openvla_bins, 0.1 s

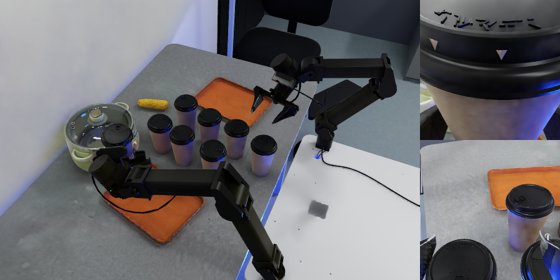R 179 -81 1305, -61 77 -20, -73 -45 51, 87. L -269 39 1176, -19 -47 86, 98 -13 14, 72. Camera 1111, 0 -70 -72

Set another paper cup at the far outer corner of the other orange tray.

134 131 132 128 129 129 255 123 135 136 128 125 125 89
